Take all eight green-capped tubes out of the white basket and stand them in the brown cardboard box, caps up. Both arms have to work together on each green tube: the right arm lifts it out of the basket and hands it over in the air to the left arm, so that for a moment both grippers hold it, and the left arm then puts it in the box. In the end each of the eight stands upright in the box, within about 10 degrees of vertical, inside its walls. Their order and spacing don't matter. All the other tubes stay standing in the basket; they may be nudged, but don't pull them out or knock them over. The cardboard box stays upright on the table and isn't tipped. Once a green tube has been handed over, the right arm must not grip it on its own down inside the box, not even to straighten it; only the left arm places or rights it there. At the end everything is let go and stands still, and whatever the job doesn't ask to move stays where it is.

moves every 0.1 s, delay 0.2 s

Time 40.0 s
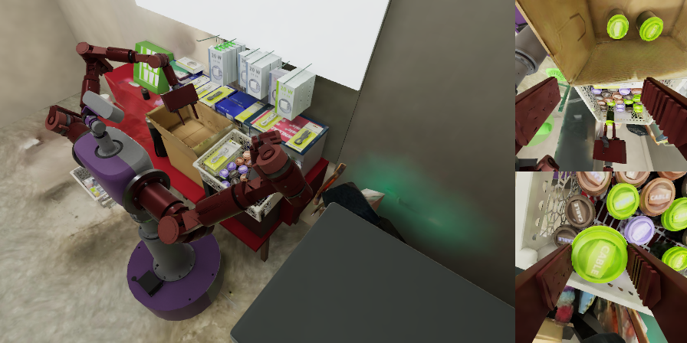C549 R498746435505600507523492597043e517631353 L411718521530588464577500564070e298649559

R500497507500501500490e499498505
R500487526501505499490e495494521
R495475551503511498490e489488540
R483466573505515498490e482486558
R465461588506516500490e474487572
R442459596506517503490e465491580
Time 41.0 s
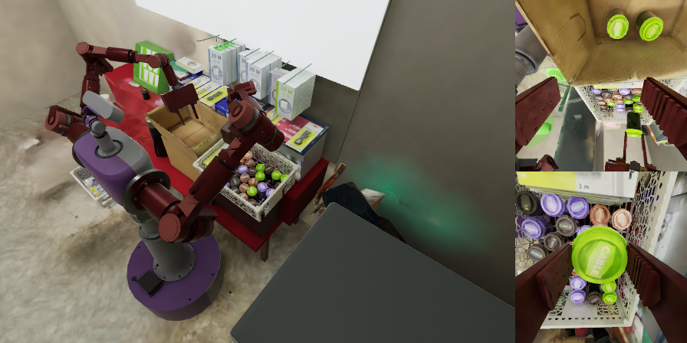C549 R465719494503598518562484577043e496626397 L411718521530588464577500564070e298649559

R397484538499511513490e451514549
R419490522498508511490e461512534
R450495511498504507490e476508520
R480499503e490504508
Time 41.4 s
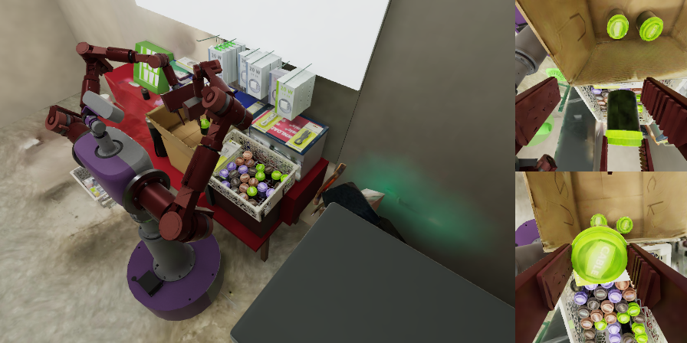C549 R426711511490598517575496566043e479630418 L411718521530588464577500564070e298649559

R496500500
hold
hold
hold
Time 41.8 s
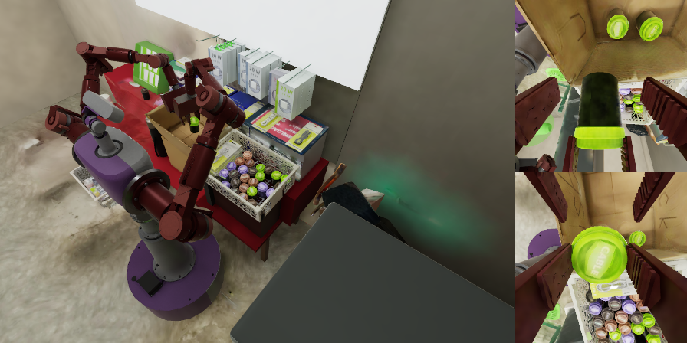C549 R418711512486598516577500564043e474631422 L411718521530588464577500564070e299649559

L506505493e507499499
L516515480e519497498
L516517477e521497498
L508510488e511499499
L502502497
hold
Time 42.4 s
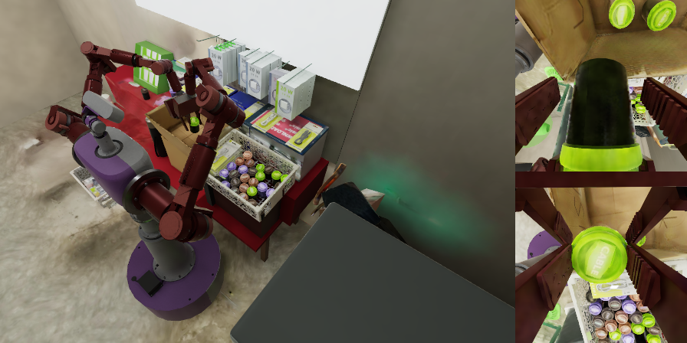C549 R418711512486598516577500564043e474631422 L416723514530588464577500564070e304649559

hold
hold
L500500500500500500465
L500500500500500500465
L500500500500500500485
